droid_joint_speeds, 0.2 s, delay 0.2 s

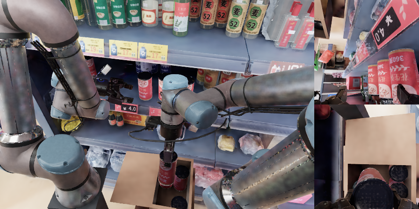R joints 124 -103 143 -120 -81 130, 112 -14 -297, -23 2 -97, 97 -9 -23, 66. L joints 84 -67 148 -208 -154 50, 366 156 -207, 17 -93 -34, 98 18 0, 88. Camera -328 -6 373, 74 6 -67, 8 -100 0

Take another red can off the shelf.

[0.00, 0.00, 0.00, 0.00, 0.00, 0.00, 0.71, 0.07, 0.01, -0.08, 0.12, 0.03, 0.03, 0.00]
